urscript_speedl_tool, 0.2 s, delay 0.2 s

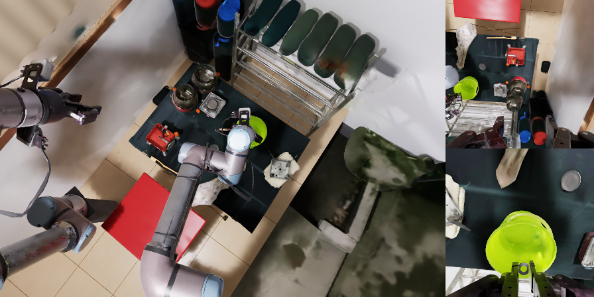R 110 1120 326, 19 92 35, -87 0 49, 16. L -359 688 277, 24 88 40, -85 0 52, 60. Camera 1299, 0 98 22, 100 0 0

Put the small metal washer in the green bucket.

speedl(in_tool([0.005, -0.005, 0.060, 0.00, 0.00, 0.00]), a=5) # right
rq_move(255) # right
speedl(in_tool([0.000, 0.000, 0.000, 0.00, 0.00, 0.00]), a=5) # left
rq_move(79) # left
